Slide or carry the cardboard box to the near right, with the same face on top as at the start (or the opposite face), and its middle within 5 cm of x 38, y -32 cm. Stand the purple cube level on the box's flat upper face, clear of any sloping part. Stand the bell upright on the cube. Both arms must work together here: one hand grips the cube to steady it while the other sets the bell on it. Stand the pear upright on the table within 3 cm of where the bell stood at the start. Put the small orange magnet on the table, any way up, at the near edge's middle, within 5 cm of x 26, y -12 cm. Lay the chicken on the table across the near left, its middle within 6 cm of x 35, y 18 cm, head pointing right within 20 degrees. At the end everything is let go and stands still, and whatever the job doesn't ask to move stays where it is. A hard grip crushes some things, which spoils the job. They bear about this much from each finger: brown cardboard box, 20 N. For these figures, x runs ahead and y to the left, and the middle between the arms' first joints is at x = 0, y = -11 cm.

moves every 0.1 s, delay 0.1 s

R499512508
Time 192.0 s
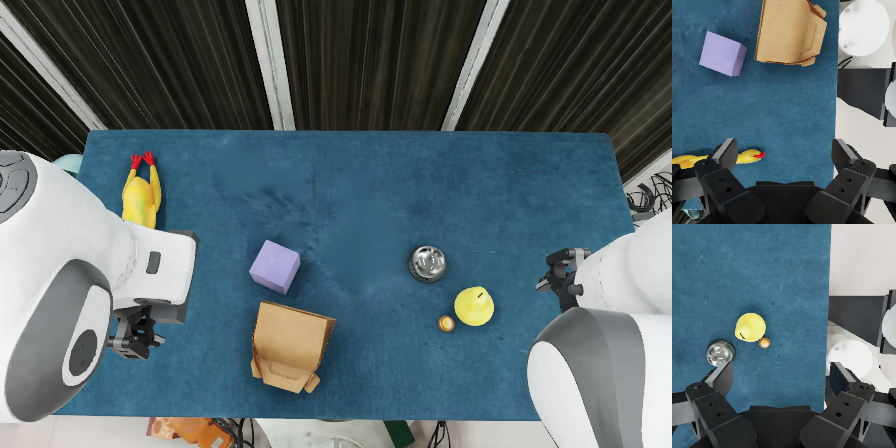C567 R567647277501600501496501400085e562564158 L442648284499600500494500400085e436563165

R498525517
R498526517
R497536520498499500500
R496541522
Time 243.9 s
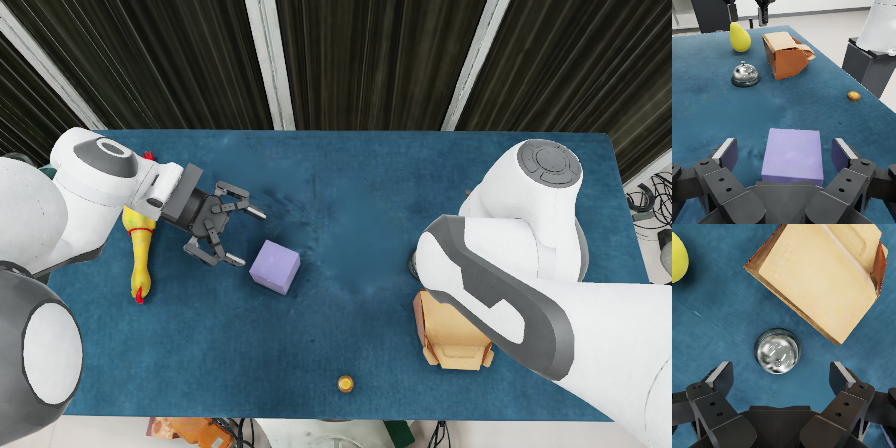C567 R550690315494600501420496441085e561559218 L462692323583546470466500406085e426580257

R491521520499507497500 L486514498496507493500
R496523517499505498500 L497513493496507497500
R498524516499504498500 L503511490497507499500
R498524515500503498500 L505508489497506499500
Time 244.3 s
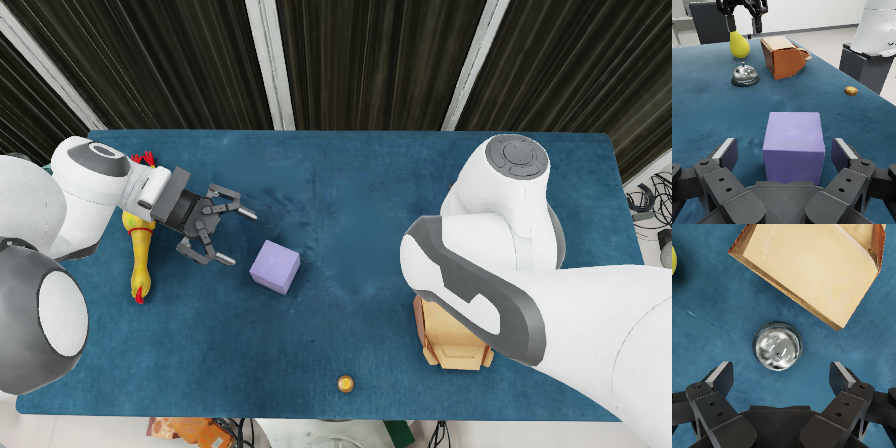C567 R547693317498600500415498447085e559561223 L458698324586539468464502407085e421588263

R498522515500503499500 L504506490498506500500
R498520514 L502506490498505500500
R498518514500502499500 L501506491498505500500
R498517514 L501507492498504501500
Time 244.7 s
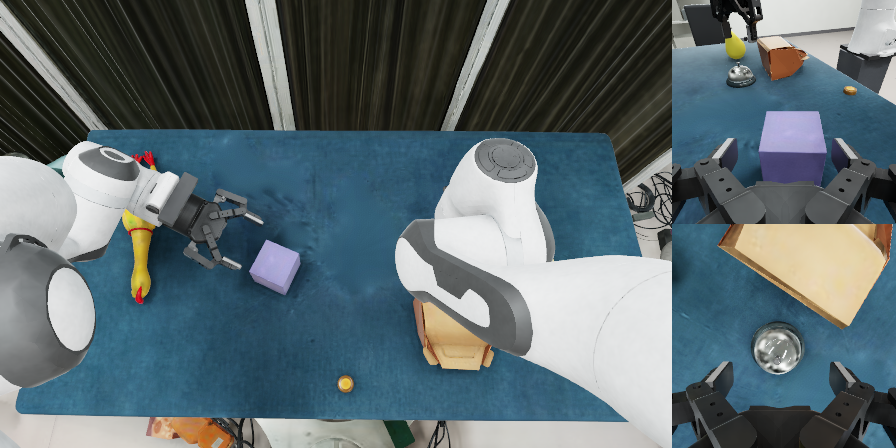C567 R546697318499600500414499449085e559562227 L460701323586537466463501407085e422590265

R498517514501502499500 L501508492498504501500
R499516513 L501506493499504501500
R500514512 L500504495499504501500
R501512511 L499502496499503502500
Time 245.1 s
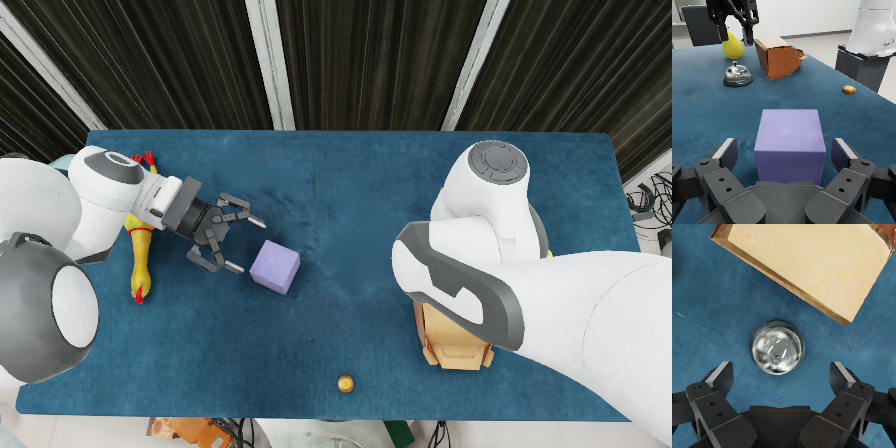C567 R545699319499600500413499451085e558563229 L461703322586536465462501408085e422591265

R501510511 L498501496499503502500
R501509511 L497500496499503502500
R501508510 L498500496499503502500
R501507507 L498500496499503502500
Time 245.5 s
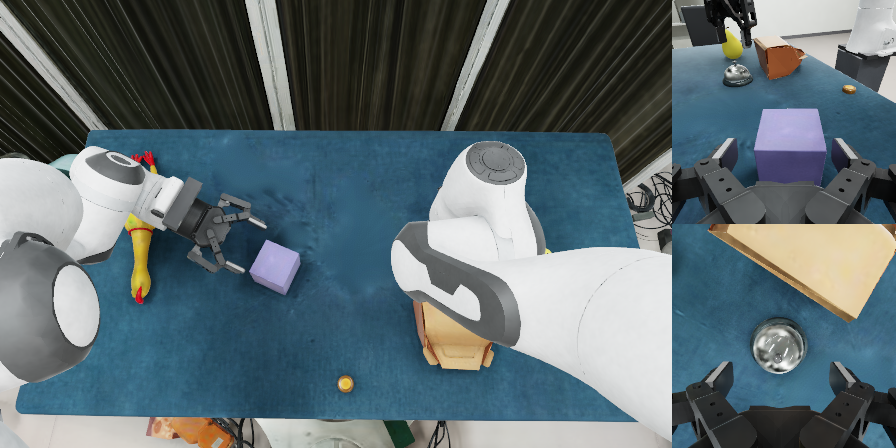C567 R545701320499600500413500451085e558564230 L461703322586536465461501408085e422591266

R501504504 L498500496499503502500
R500501502 L498499497
L499499498
R500497499 L499498499
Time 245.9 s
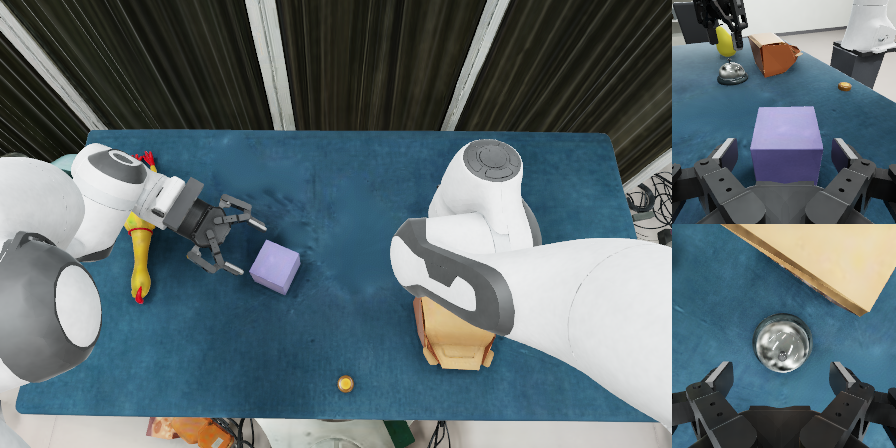C567 R546703322500600500413500451085e558565233 L461703321585538462459501409085e422591266

R500498498 L499498499
R500498498 L500498499
R501498497 L500498499
R501498497 L500498499
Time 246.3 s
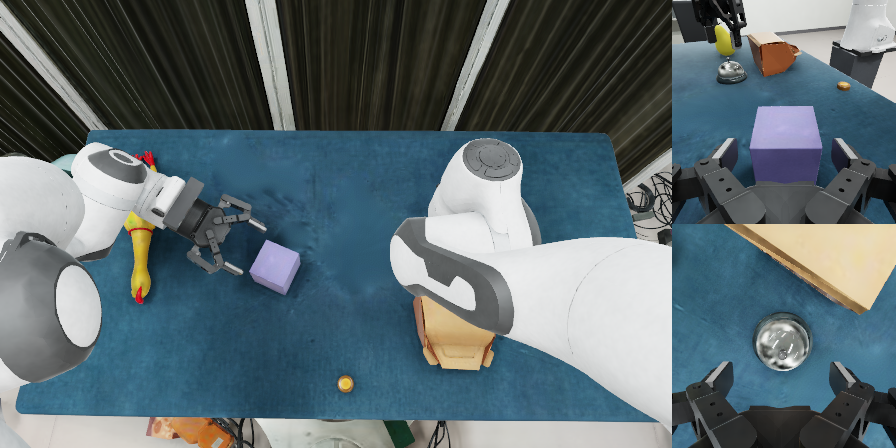C567 R545702322500600500413500451085e558565233 L461703321584538462459500409085e422591266

R501498497 L500498499
R500498497 L500498499
R500498497 L500498499
R500498497
R500498497
R500499497
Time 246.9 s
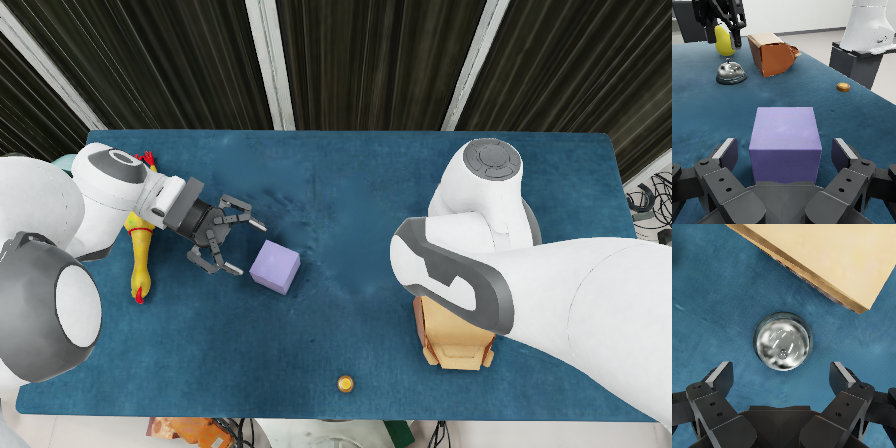C567 R546702322500600500413500451085e558565233 L461703321584538462459500409085e422591266

R500499497
R500500498
hold
hold
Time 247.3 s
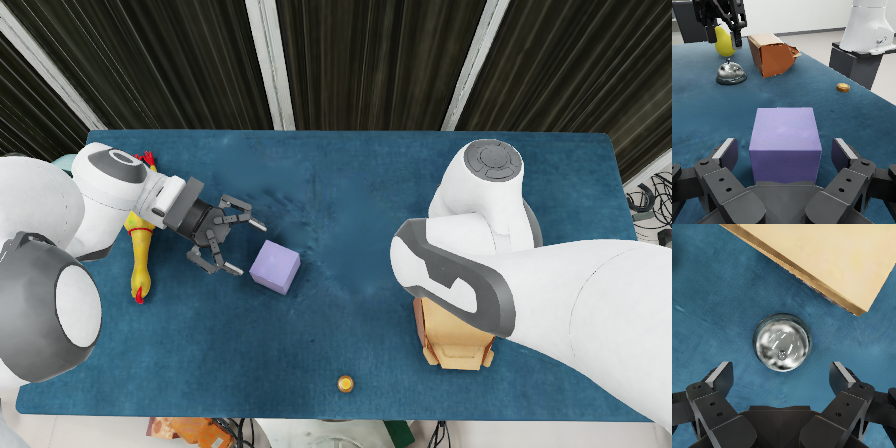C567 R546702322500600501413500451085e558565232 L461703321584538462459500409085e422591266

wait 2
R500510500 L504506498
R501520499 L508512496
R501529500 L512518494
R500535502 L515523493
R500536504 L516526494
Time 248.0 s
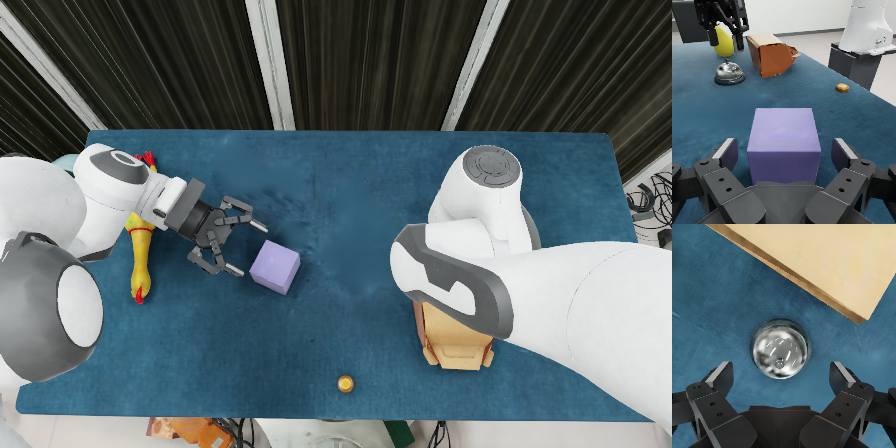C567 R546705320500600500413500451085e558565234 L462704320584537461458499409085e422591266

R500533506 L514525496
R500528507 L513523498
R500523508 L511520500503498499500
R500519508 L510518501503498499500
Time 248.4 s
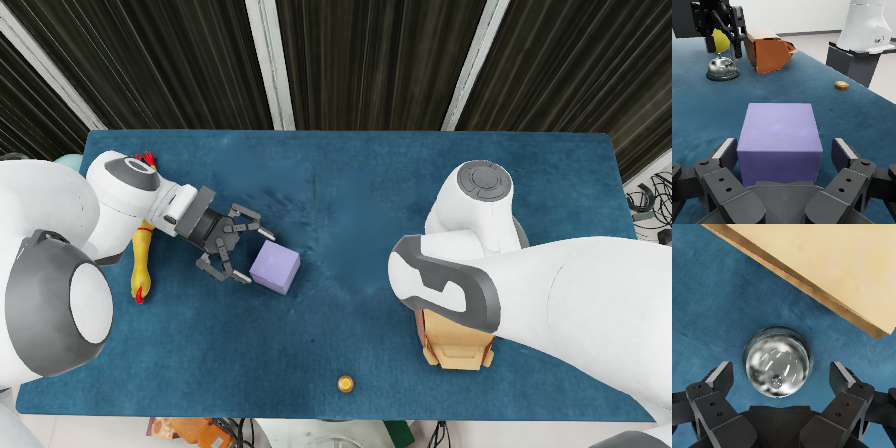C567 R546713319500600499413499451085e557568238 L464708318583537459457497410085e423593267

R500518509 L510517501503498499500
R500517509 L510517501504498499500
R500518509 L511517501504498499500
R500517510 L511516502504497499500
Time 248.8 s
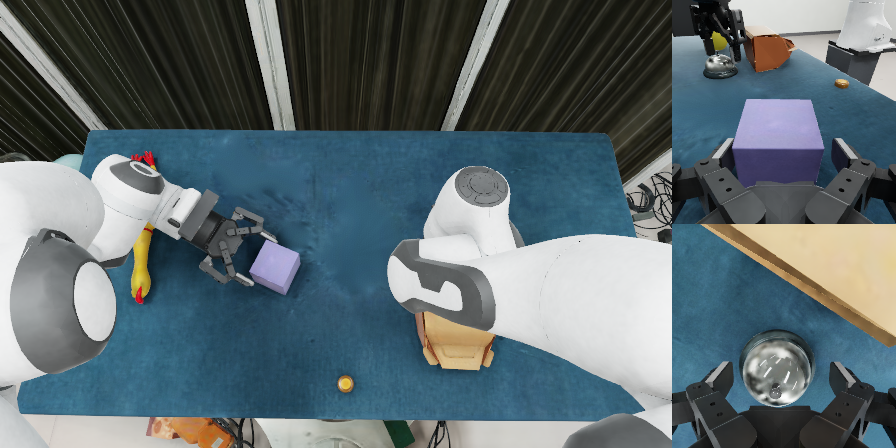C567 R546716319499600499413499451085e557569240 L465710317583537459457497410085e423594268

R500514510 L510514502503497499500
R500512510 L509512503503497499500
R500510510 L508511503504497499500
R500508511 L507510504504497499500
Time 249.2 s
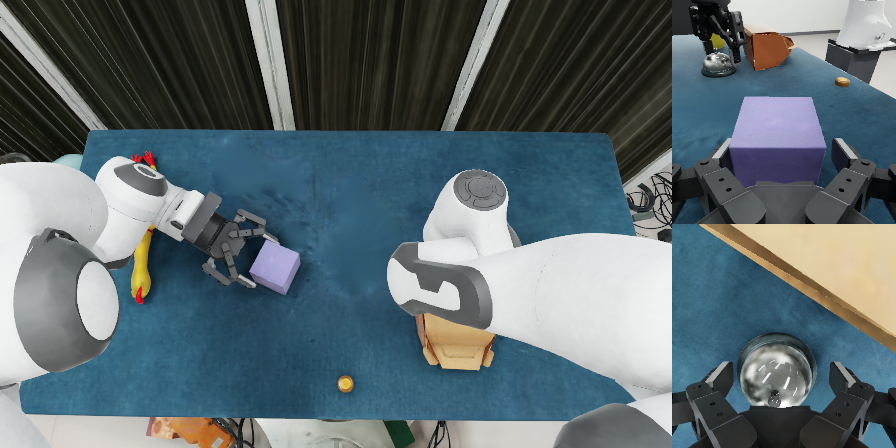C567 R546717318499600499413499451085e557570242 L466711317583537458456497410085e424595269

R500508511 L507510504504497499500
R500508511 L507508502503497499500
R499508509 L505506501
R499507507 L502503500
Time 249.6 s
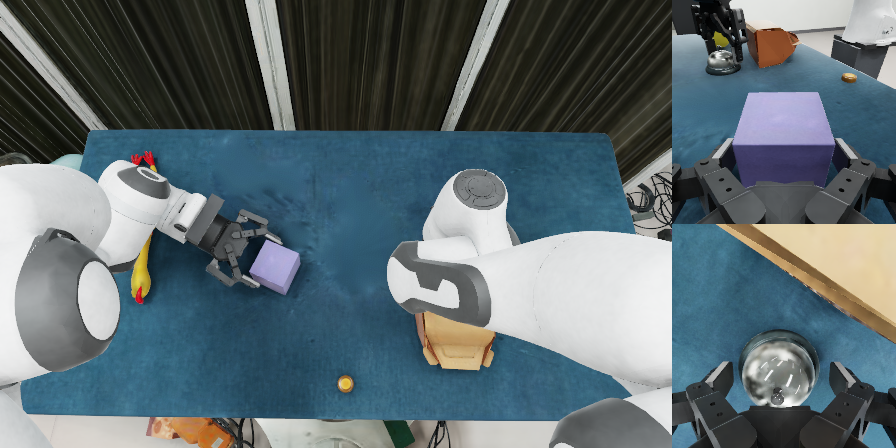C567 R546718320500600500413500451085e557571242 L468713317584537461458500409085e424595269

R499504504
R500501502
L499498501
R500498499 L499498501
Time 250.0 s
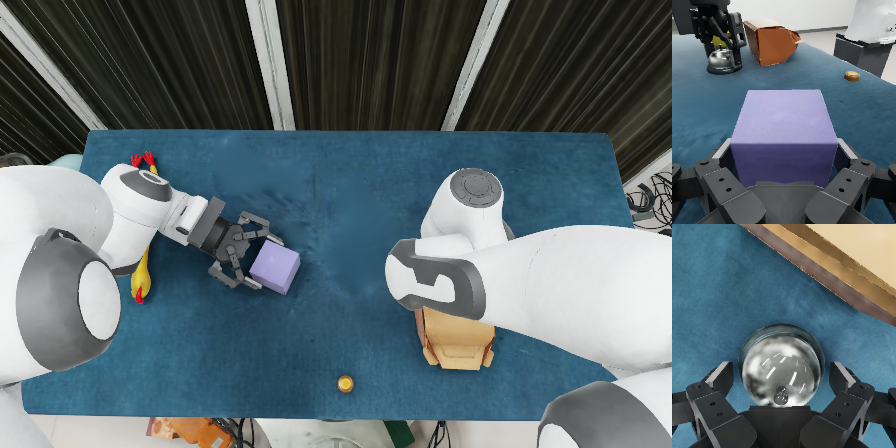C567 R546720321500600500413500451085e557573245 L468714317585537462459500409085e424595269

R500498498 L499498501
R500498498 L499498501
R500498498 L499498501
R500498498 L499498501
R500498498 L499498501
R500498498 L499498501
R500498498 L499498501
R500498498
R500498498
R500498498
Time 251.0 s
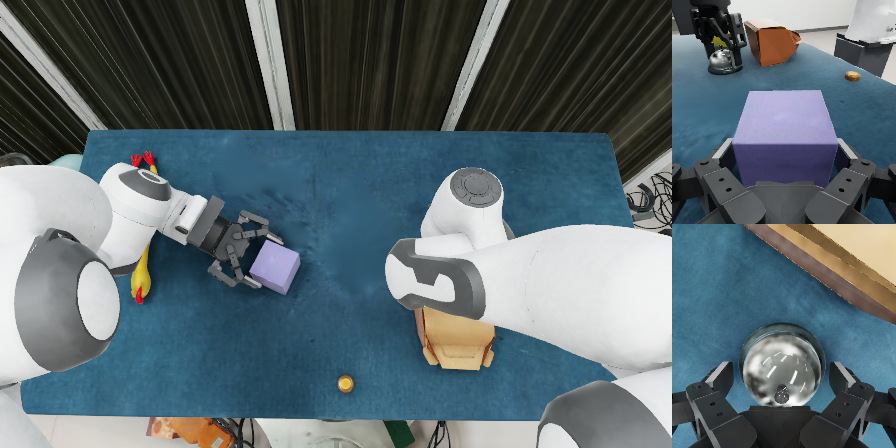C567 R546720322500600500413500451085e557573245 L468714318585538462459501409085e424595269

R501498498
R501498498
R501499497
R501500497
R500500498
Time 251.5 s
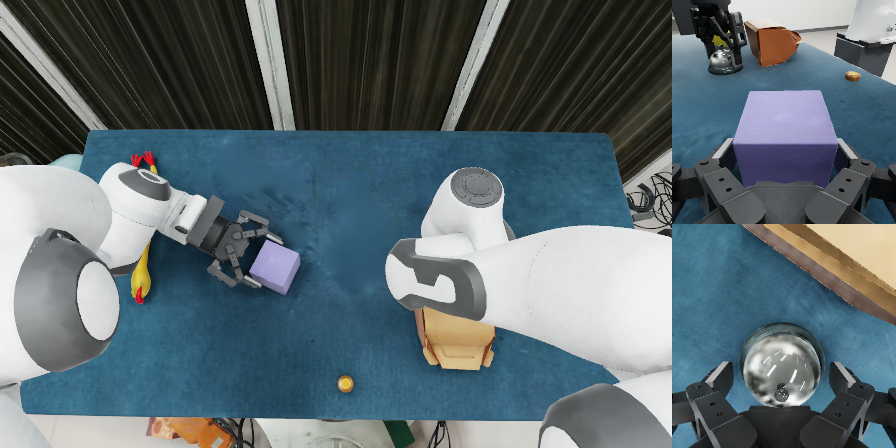C567 R546720322500600501413500451085e557572244 L468714318585538463459501409085e424595269

hold
hold
hold
R500500500499500500460 L500500499499501500460
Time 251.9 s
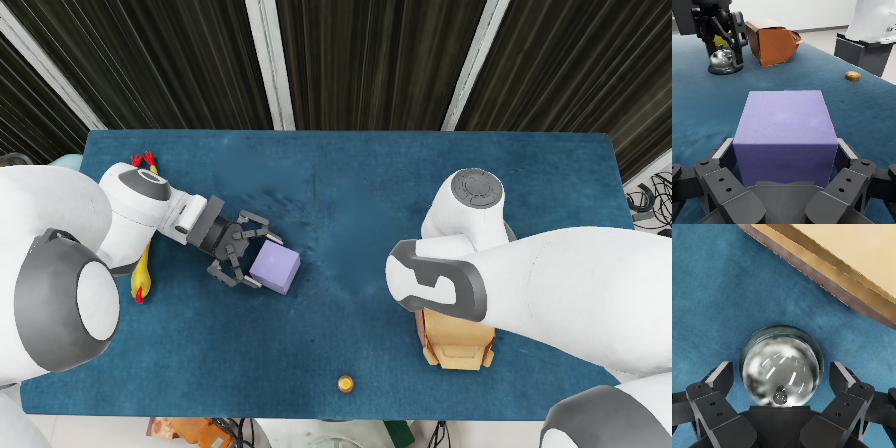C567 R546719321500600500413500451085e557572244 L468714318585538463459501409085e424595269

R500500500499500500460 L500500499499501500460
R500500500499500500460 L500500499499501500460
R500500500499500500460 L500500499499501500460
R500503499499500500460 L500500499499500500460
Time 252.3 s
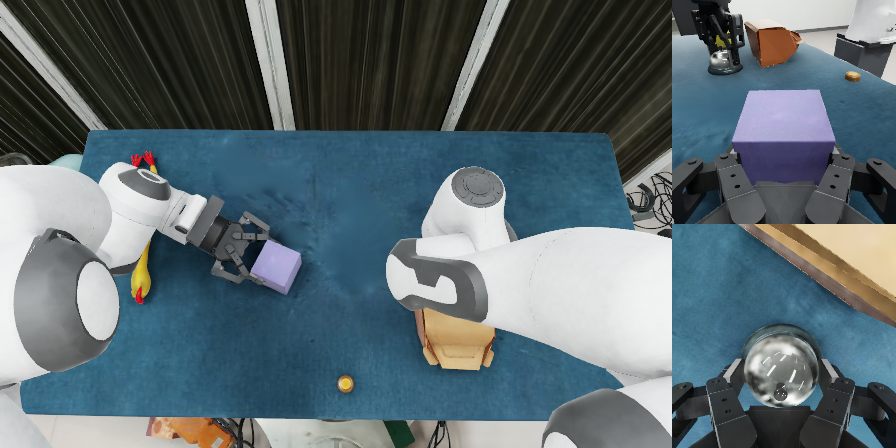C567 R546718322500600501413500451064e557572243 L468714318585538463459501409061e424595269

R500505498499500500460 L500500498499501500460
R500494500499500500460 L500490498499501500460
R500484501499500500460 L500480498499501500460
R500465500499499500490 L511464496500499501490
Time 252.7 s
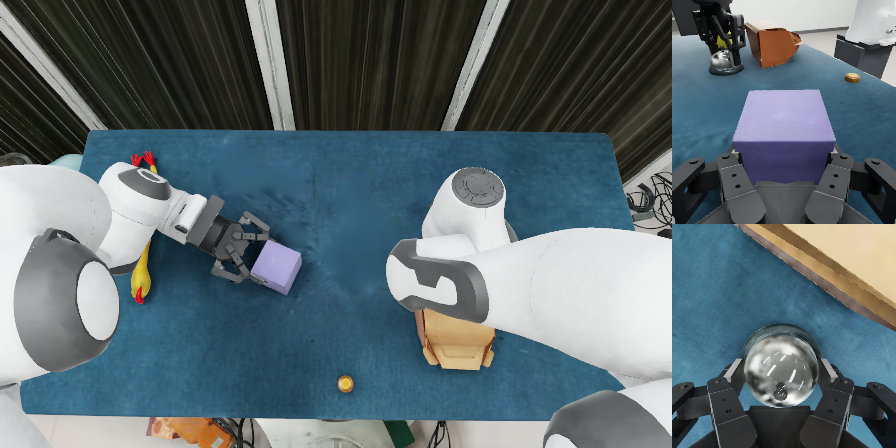C567 R546718321500600500413500451063e557571243 L468713318585537462459500409060e424594268

R500447500500497500490 L521451493501498501490
R500437500501495500490 L534453488501496502490
R499434498501493500490 L543461483501494502490
R499438495501492500490 L546474480501493502490
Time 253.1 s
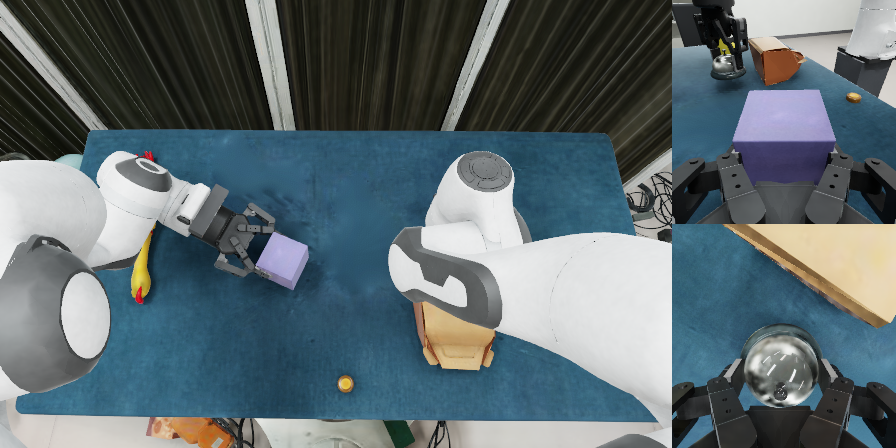C567 R546707321500600499413500450063e558567236 L474702318585536462460500408060e426588264

R500443491501490500490 L547484480501491503490
R500446489501489500490 L546489480501491503490
R500448488501488501490 L544490481502491504490
R501451486501486501490 L543489482502491504490
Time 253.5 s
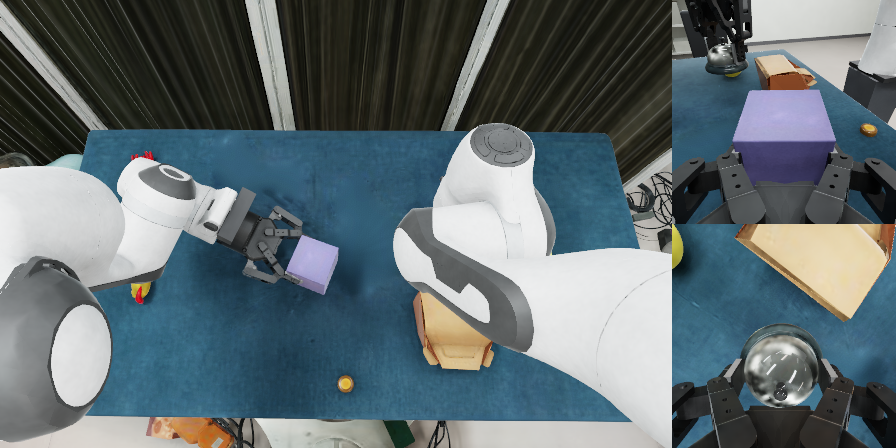C567 R546691320501600499417500444063e559561225 L488696313587536467464499407060e431580258

R501453485501484501490 L543488483502491504490
R500455484501484501490 L542487483502491504490
R500460484501483501490 L542488483502491504490
R500465483501482501490 L542488483502490503490
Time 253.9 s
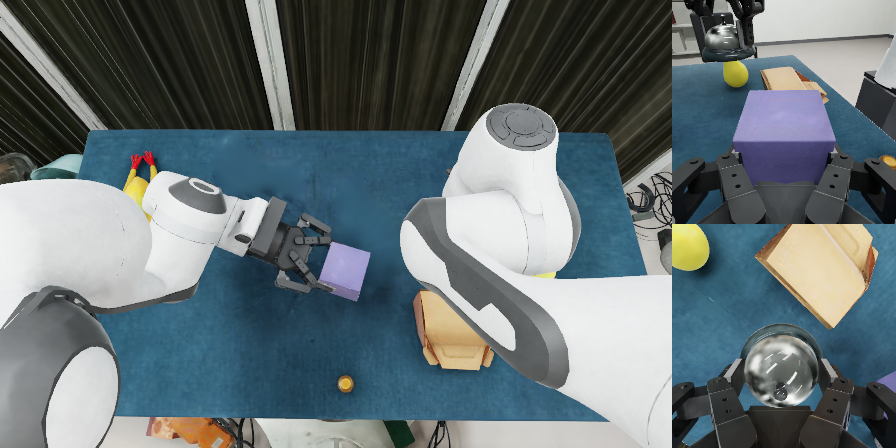C567 R547679317501600499426500433063e560558215 L502693309589536472470499405060e436575253

R499469483501481501490 L541489483502491503490
R499474483500481501490 L540489483501491503490
R499477483500480501490 L539489483501491504490
R498479483501480502490 L539489484501491504490
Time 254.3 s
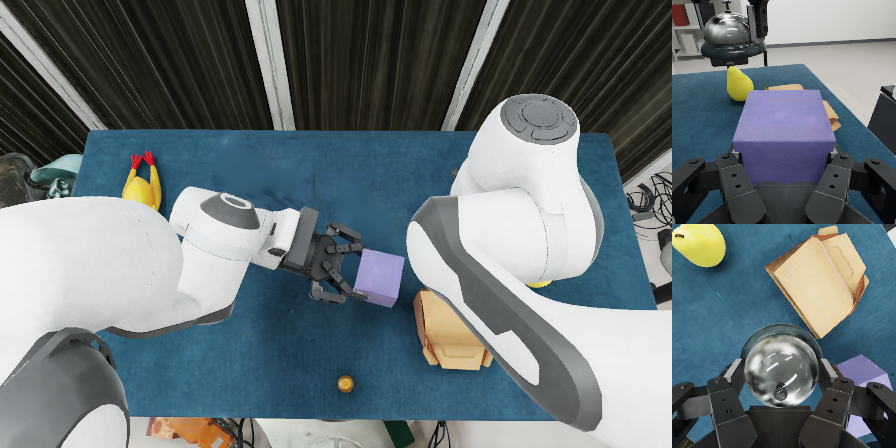C567 R547671313501600499438500421063e561556207 L517689305591536478477499403060e441571248

R498481483501480502490 L539489484502491504490
R498481483501481502490 L539489484502491503490
R498481483501481502490 L538490484502491503490
R497480483501481502490 L537491484501491503490
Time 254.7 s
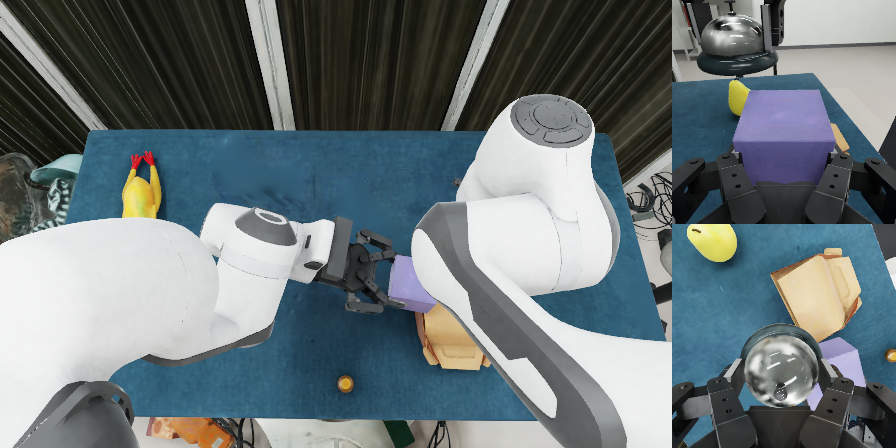C567 R547667309502600499453500412063e561556201 L531685301592536484483499401060e446568243

R498479483501481502490 L537491484501491503490
R498479484501481502490 L537492485501492503490
R498477484501481502490 L530503487502493503490
R499476485501481502490 L523513490502494503490
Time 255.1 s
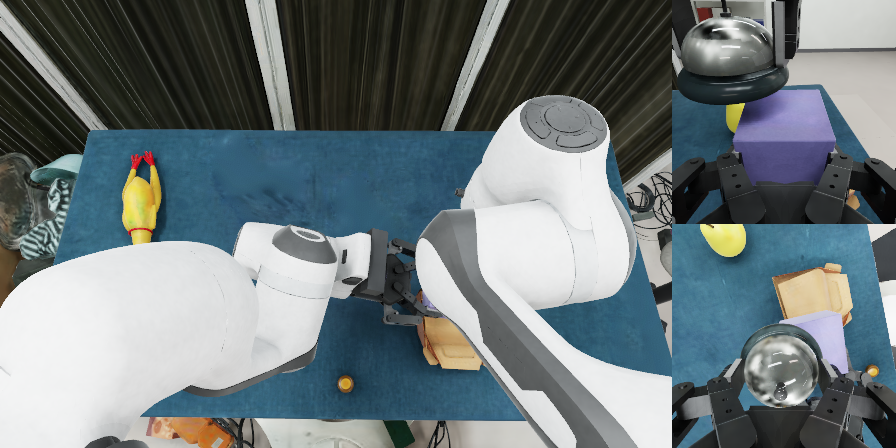C567 R547662305502600499469499405063e562555196 L544682296593535490489499401060e450567240

R499477486501483502490 L515521493502494503490
R499480488501485502490 L510524496502495503490
R499481489501487502490 L504525498503496502490
R498483490501489502490 L501523501503498502490
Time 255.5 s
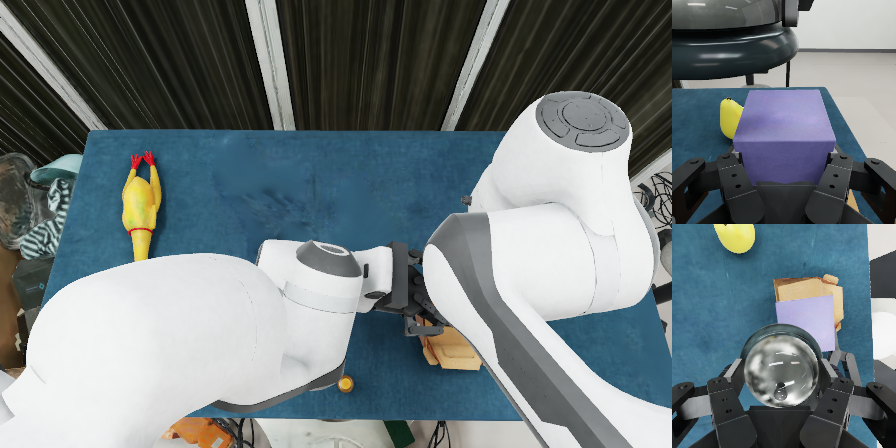C567 R548657302501600499483499401063e563555190 L551684293593536493493498400060e453567240

R498484491501490501490 L499521503503498502490
R498485492501491501490 L499518504503498502490
R499486493501491501490 L499517506503498502490
R499486494501491501490 L499516506503498502490
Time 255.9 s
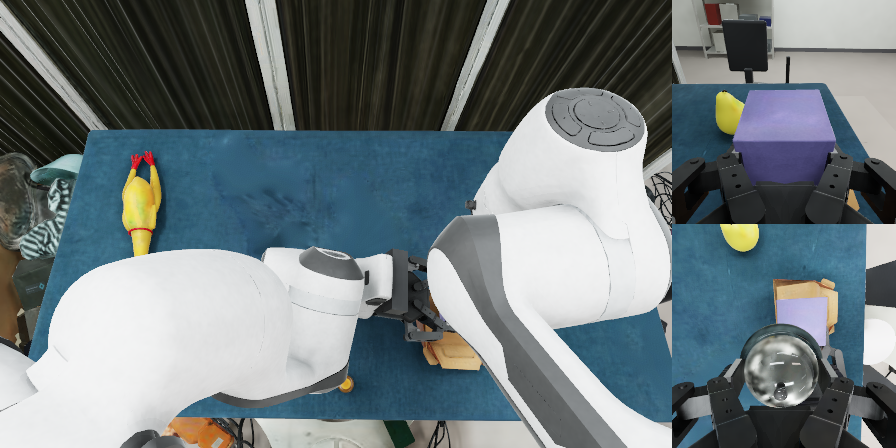C567 R547653300501600499490499400063e564556187 L551688292593535493494497400060e453569242

R500486494501491501490 L499516506504498502490
R500489496501493501490 L498514506504498502490
R499491497501495501490 L498512506503498503490
R499493498501496501490 L498510506503498503490
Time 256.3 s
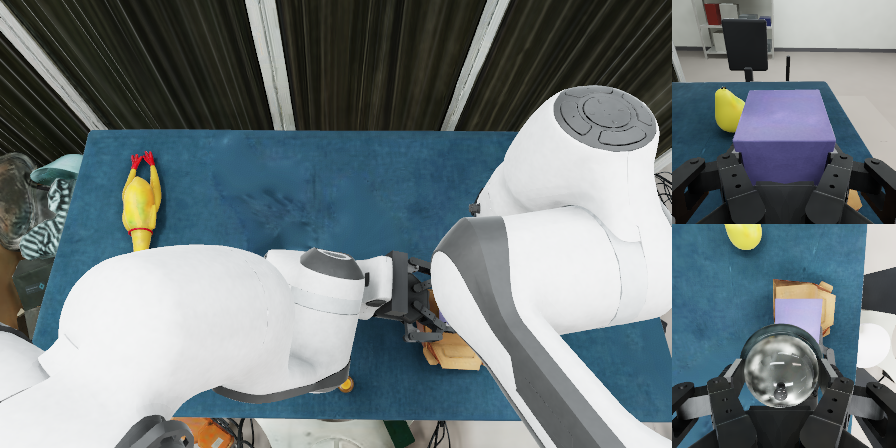C567 R547651299501600499496499400063e564556185 L551690292593535493493498400060e453570244

R499494499501496501490 L498509506503498502490
R499495499501497501490 L498509505503498502490
R499495499501497501490 L498509505503498502490
R499495499 L498508504503499502490
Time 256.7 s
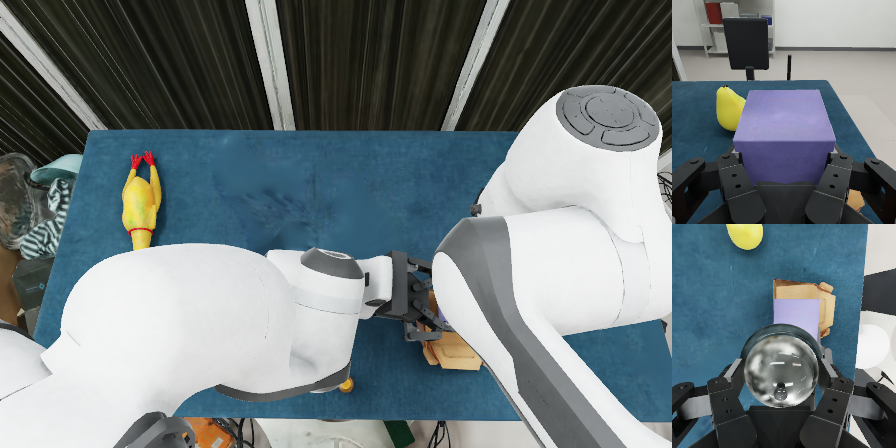C567 R547651299501600499497499400063e565556185 L551691293593536494494498400060e454570244

R499496499 L499505502
R499498499 L500503501
hold
hold
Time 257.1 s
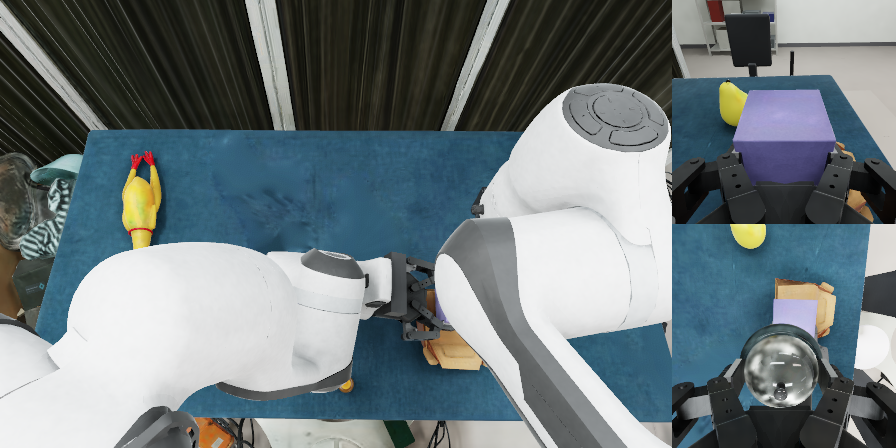C567 R547649299500600500499500400063e565556184 L550692294593537495495500400060e454571245

hold
hold
hold
hold
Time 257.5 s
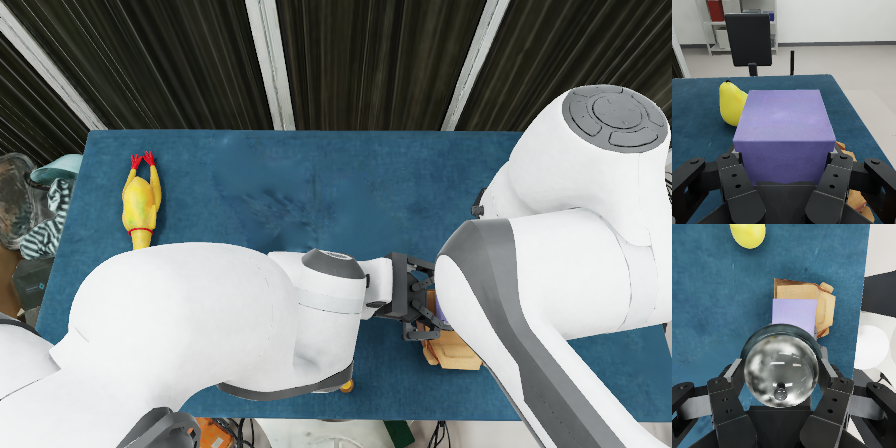C567 R547649298500600500499500400063e565556183 L551692294593537495495501400060e454571245

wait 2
R504514497
R507528494
R508530494
R509537494501499500490
R510540495
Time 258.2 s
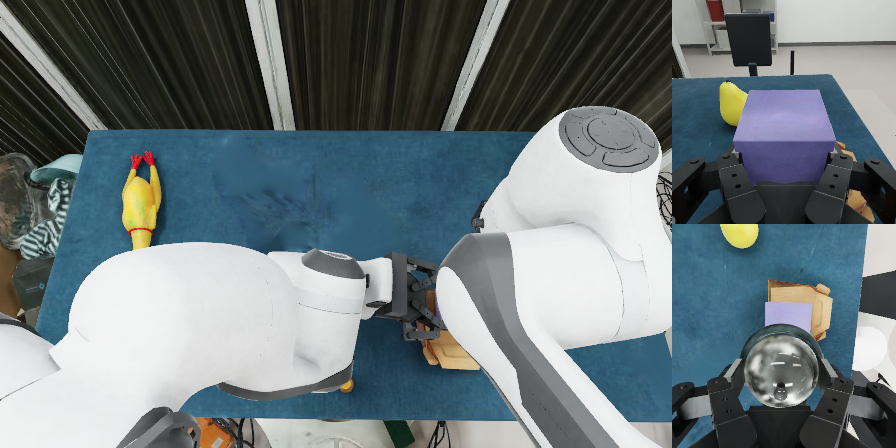C567 R549656296500600498499498400063e565556184 L551692294593537496495501400060e454571245

R512544495
R511545498 L500501500
R510541500
R508535503
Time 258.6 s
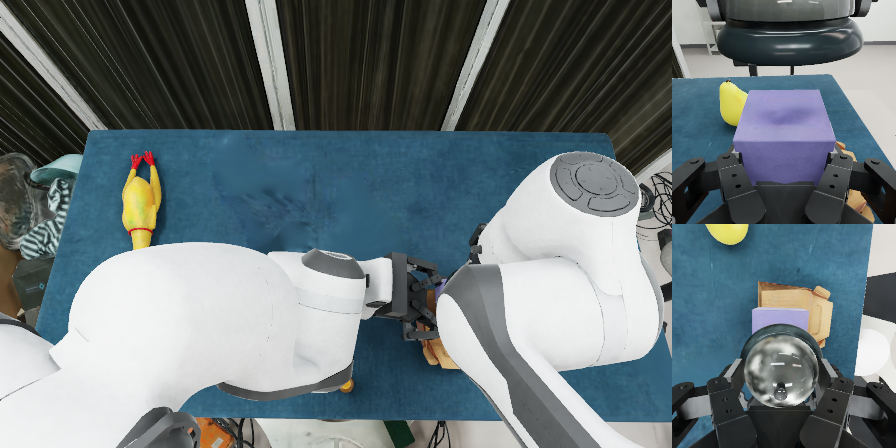C567 R551667293499600498499498400063e565556185 L551692294593537496495501400060e454571245

R507529505
R507524506
R507520507 L500501500
R506517507
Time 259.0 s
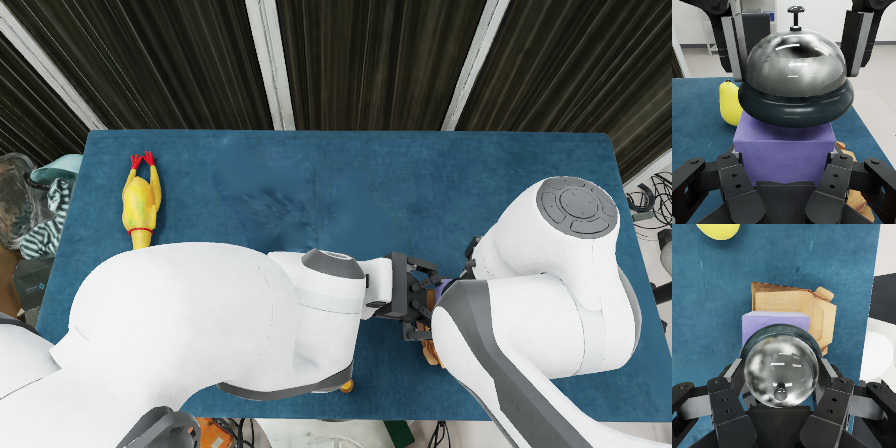C567 R551675292499600498499498400063e565556189 L550693294593538496495500400060e454571245

R506515507 L500501500
R506514507
R506513507 L500501500
R506513507
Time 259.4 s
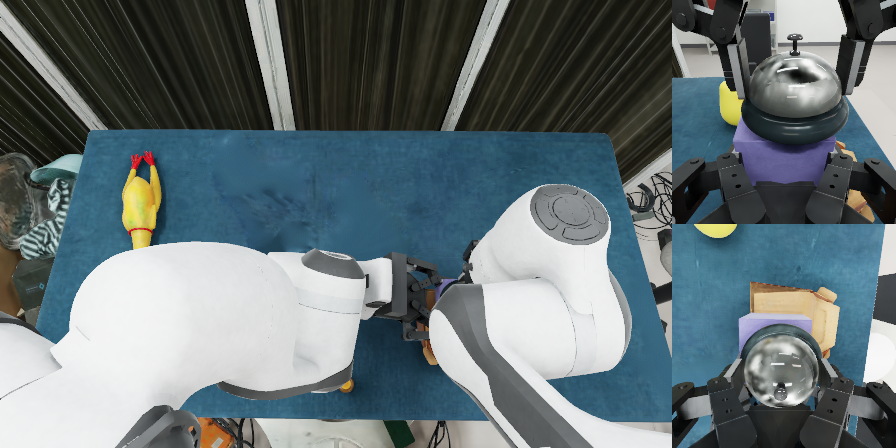C567 R551679292499600498499498400063e564555191 L550693294593538496495500400060e454571245

R505511507
R505508506
R505506506
R505505506
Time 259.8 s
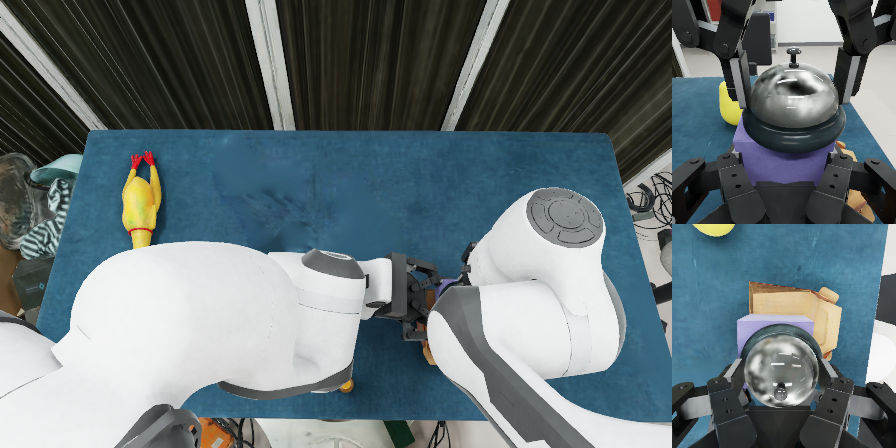C567 R551681292499600498499498400063e564555193 L550693294593538495495500400060e454571245

R505504506
R505504506
R505504506
R504504504
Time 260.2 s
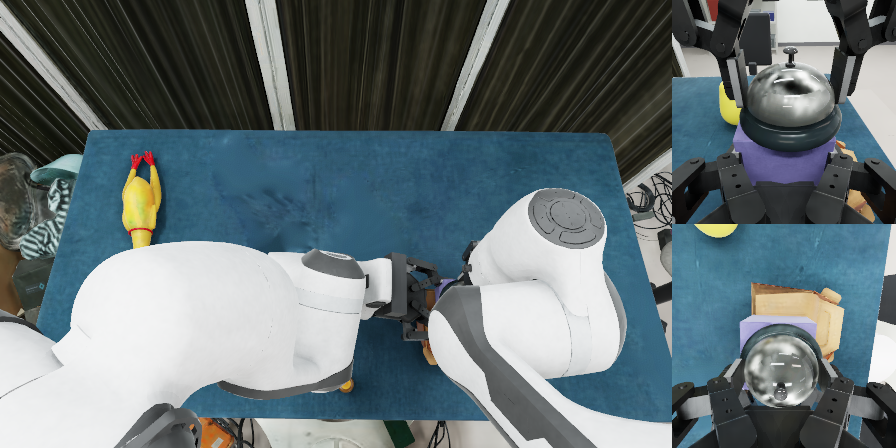C567 R552681293499600499499499400063e564555193 L550693294593538495495500400060e454571246

R502503502
R501502501
R501502501
R501502501
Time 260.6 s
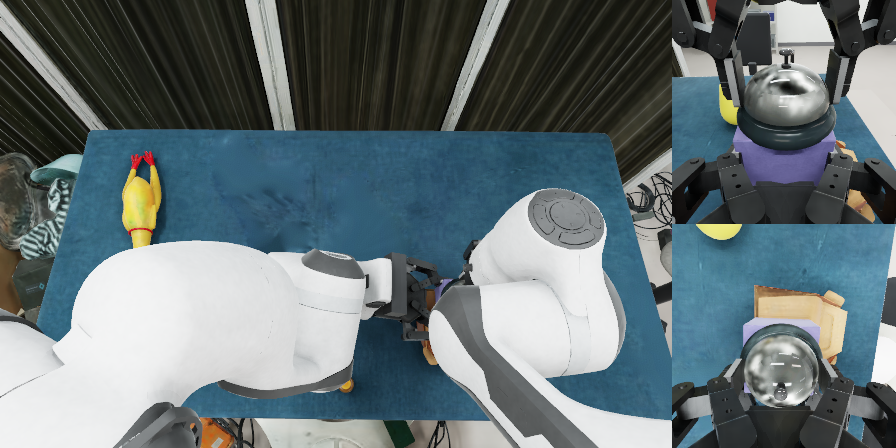C567 R553681293500600500500500400063e564555194 L550693294593538495495500400060e454571246

hold
R501501501500500500522
R501501501500500500522
R501501501500500500522
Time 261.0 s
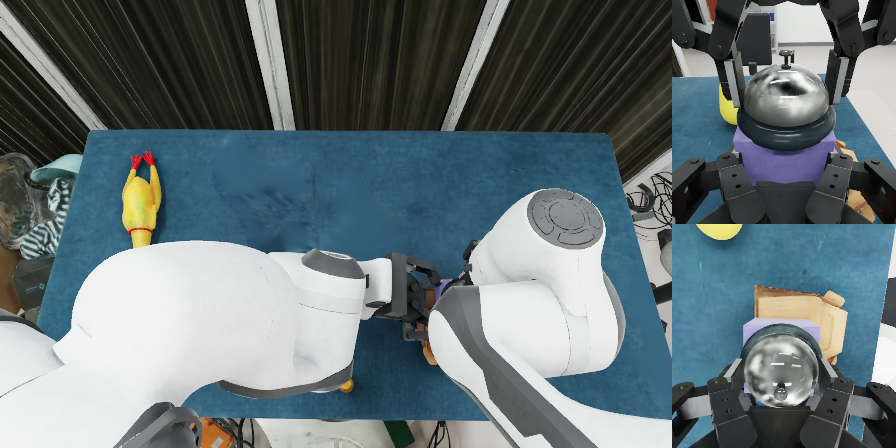C567 R553682293500600500500500400066e564555194 L550693294593537495495500400060e454571246

R500500500500500500516
R498486500500499500507
R498472500
R505453503
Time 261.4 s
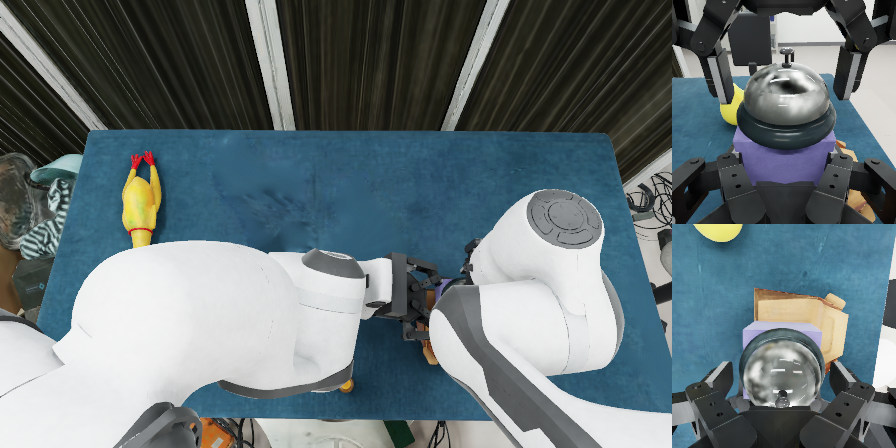C567 R553682294501600500500500400085e564555194 L551693294593537495495501400060e454571246

R512438504500498501500
R524449509500496501500
R534467512500494501500
R541487513499493501500
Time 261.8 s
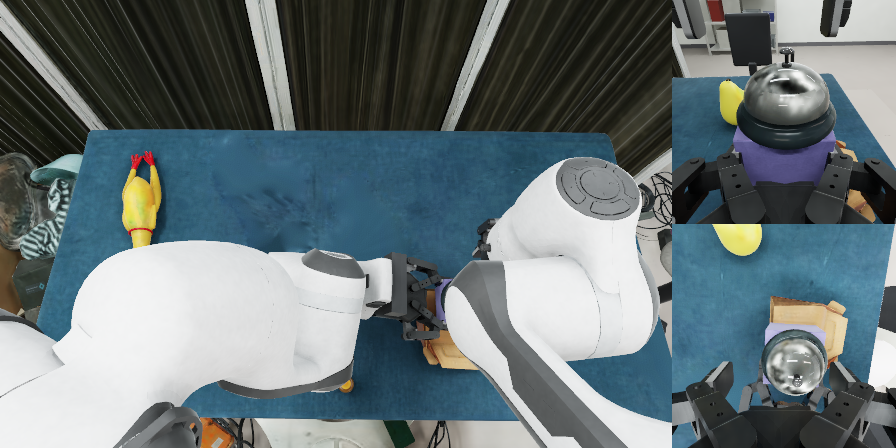C567 R557670298501600502503502400085e565555190 L551693294593537496495501400060e454571246

R531498508497495500500
R530504510497495500500
R530507515497494500500
R535508520498493500500
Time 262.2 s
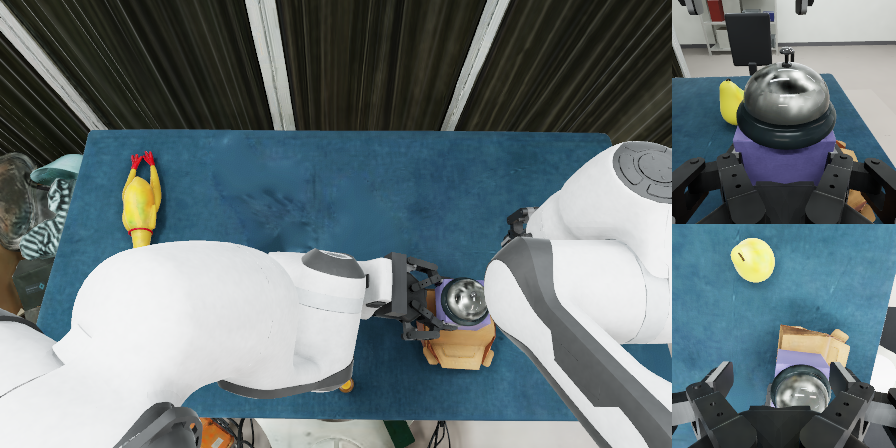C567 R568669301501600501508501400085e566555192 L551693294593537496495501400060e454571246

R528506518499495501500
R530507520499495501500
R531507521499494501500
R535508524500493501500
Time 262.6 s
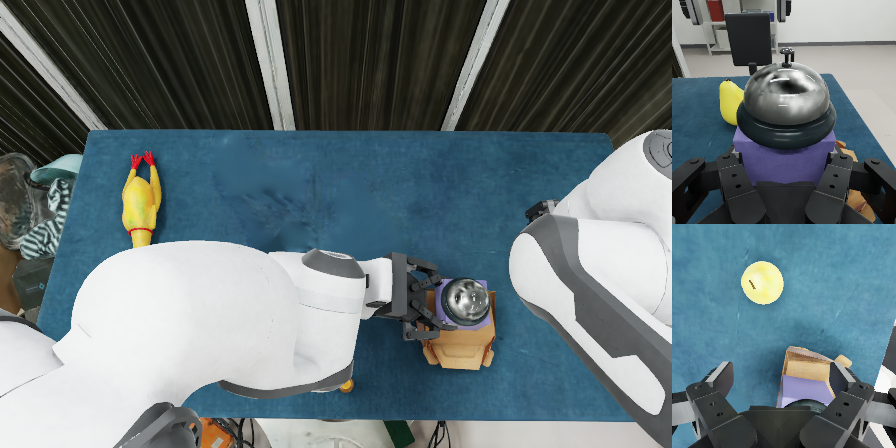C567 R579672305501600500514500401085e566556199 L551693294593537496495501400060e454571246

R527505520500495501500
R527511520500496501500
R525515520500496502500
R524518521500496502500
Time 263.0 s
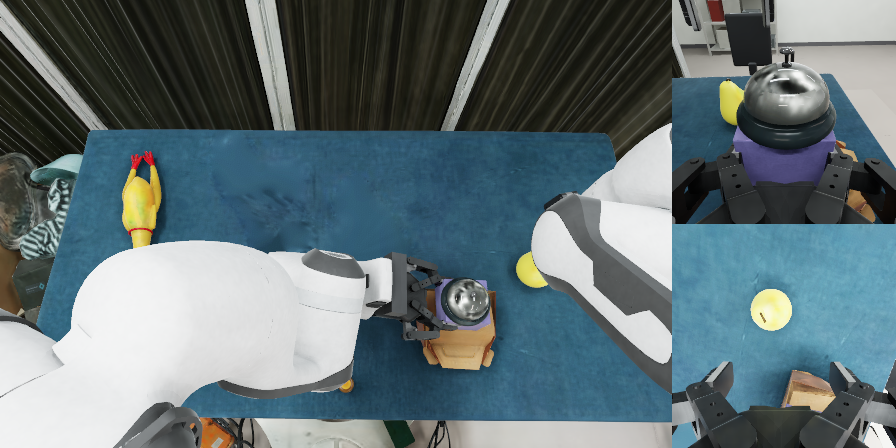C567 R589676310502600500520500402085e567556207 L551693294593537496495501400060e454571246

R520516519500497502500
R513517516500498502500
R506517512500499503500
R501515510500499503500
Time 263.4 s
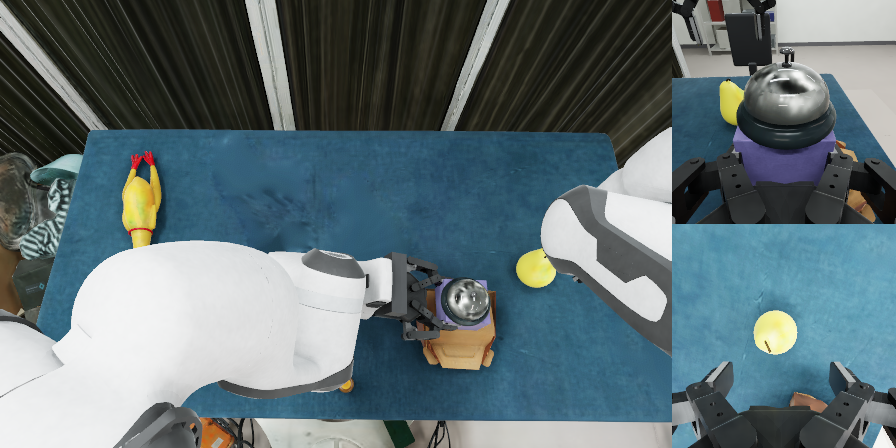C567 R596682313503600500524499403085e568558215 L551693294593537496495501400060e454571246

R499513508500500503500
R499509508
R499507507501500503500
R499505507501500503500
